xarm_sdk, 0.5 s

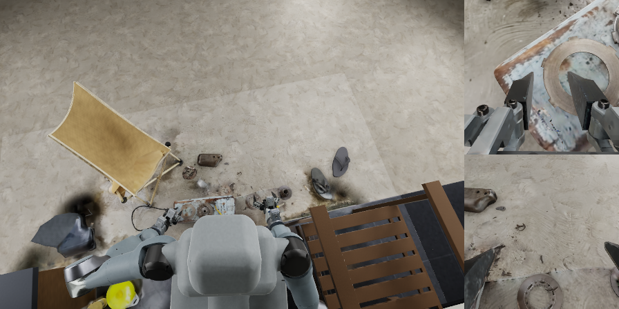R 281 -199 246, 77 15 -62, 16 -99 -3, 101. L 216 296 108, 54 -33 -77, -53 -85 0, 32. Camera 65 -17 1612, 31 -1 -95, -3 -100 0
right.set_servo_cartesian([281.2, -199.3, 245.7, -176.9, -51.6, 7.0])
right.set_gripper_position(850)
left.set_servo_cartesian([215.8, 296.1, 107.5, -179.7, -39.6, -32.1])
left.set_gripper_position(271)

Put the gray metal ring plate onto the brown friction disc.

left.set_servo_cartesian([218.2, 293.1, 95.6, -179.9, -39.5, -31.9])
